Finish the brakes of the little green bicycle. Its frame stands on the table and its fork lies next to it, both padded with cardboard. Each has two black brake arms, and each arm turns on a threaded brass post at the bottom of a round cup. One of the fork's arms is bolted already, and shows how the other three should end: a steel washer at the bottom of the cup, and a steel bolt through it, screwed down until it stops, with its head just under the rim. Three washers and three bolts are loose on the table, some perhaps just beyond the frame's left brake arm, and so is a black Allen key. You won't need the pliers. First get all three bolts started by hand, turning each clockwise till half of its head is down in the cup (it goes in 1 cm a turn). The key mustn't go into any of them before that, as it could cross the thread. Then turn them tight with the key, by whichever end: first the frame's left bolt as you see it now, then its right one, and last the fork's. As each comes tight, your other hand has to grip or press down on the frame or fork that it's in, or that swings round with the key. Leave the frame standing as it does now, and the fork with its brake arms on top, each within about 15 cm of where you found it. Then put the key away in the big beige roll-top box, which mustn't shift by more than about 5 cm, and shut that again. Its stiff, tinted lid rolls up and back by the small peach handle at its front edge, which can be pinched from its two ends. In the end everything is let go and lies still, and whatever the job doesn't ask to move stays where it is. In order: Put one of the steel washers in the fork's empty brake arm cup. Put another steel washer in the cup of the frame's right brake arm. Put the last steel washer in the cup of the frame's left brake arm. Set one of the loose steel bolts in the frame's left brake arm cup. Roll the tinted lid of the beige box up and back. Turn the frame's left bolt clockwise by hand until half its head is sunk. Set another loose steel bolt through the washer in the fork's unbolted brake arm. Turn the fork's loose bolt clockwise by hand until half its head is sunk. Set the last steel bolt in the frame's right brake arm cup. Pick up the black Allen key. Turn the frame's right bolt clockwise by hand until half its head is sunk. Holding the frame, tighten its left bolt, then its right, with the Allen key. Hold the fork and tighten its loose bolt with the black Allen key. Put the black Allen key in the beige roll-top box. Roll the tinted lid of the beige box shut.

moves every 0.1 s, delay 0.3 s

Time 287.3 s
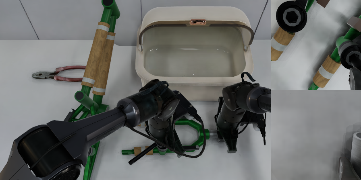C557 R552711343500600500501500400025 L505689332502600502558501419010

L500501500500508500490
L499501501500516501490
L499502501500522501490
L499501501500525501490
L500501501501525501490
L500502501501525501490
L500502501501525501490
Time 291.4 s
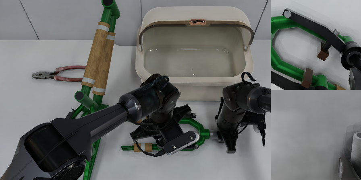C557 R552711343500600499496499400024 L506689336503600503411504454010

L499476498501498498490
L498467498503498497490
L498469498501475496490
L500475499499452495490
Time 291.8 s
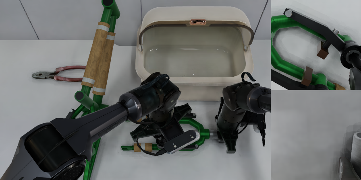C557 R552711343500600499496499400024 L506688336503600503411504454010

L500483499497434494490
L500485499497428494490
R500500500500500500528 L501485500497426494490
R499501500500500500528 L502485501497426494490
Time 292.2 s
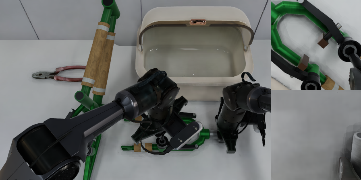C557 R552711343500600499496499400024 L505684336504600504429505430010

R499500500500499500522 L502485501497426493490
R495500498500496500505 L502485501497427493490
R493485497499495500500 L502482498495447492490
R493471497499496500500 L502479496494467490490
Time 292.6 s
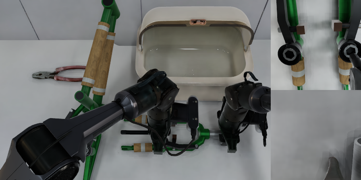C557 R554711344500600500492500400051 L505684335503600503512503401010

R493458497500497500500 L502477496494482488490
R492461498500497500500 L502479498497489490490
R486461499503490500500 L503476498496488488490
R480460498505484500500 L503473497494485485490
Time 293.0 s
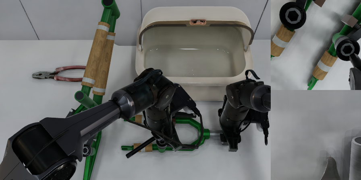C557 R554708344500600499493499400052 L505683333506600499554496416010

R482469498505486500500 L504475498496488487490
R481471498506485499500 L504475500496488487490
R481473497506484499500 L504475500496488488490
R480473496506483499500 L504474499496488488490
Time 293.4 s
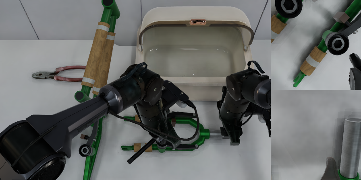C557 R551697344501600503500503400052 L504680331516598492563484424010

R485480494504487499500 L504477501498491491490
R488484493503489499500 L504478502499492491490
R489485493502490498500 L504479502500492492490
R489485493502490499500 L503479502500492492490
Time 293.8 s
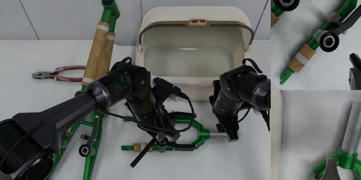C557 R546689345500599510514510401052 L504677330526596488569473433010

R489485494502490499500 L503479503500493493490
R490486494502491499500 L503479503500493493490
R491487494502492499500 L503480503500494493490
R491487494502492499500 L503480502500494494490
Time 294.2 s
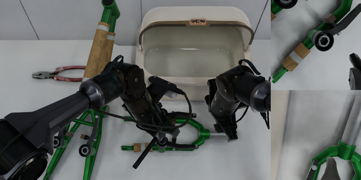C557 R544686345500599513521513403052 L505675330532594487571467438010

R491487494502492499500 L503480502500494494490
R493490494501493499500 L503481502501495495490
R494492494501495499500 L502483503501496495490
R496494494500496499500 L502484503502497496490
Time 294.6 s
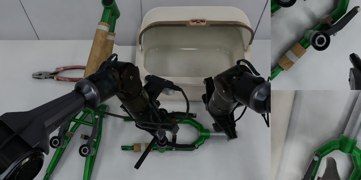C557 R542684345500599516526515405052 L505673330536592486573463442010

R496494494500496500500 L502485503502497496490
R496494495500497500500 L502485503502498497490
R496494495500497500500 L502487503502498497490
R497496495 L502492502
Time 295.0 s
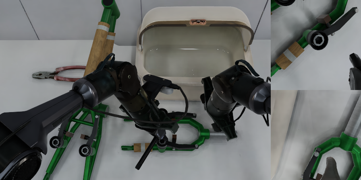C557 R541683344500599517529516406052 L505672330537592486573462444010

R498498497 L501495502
R499499498 L501498501
hold
hold
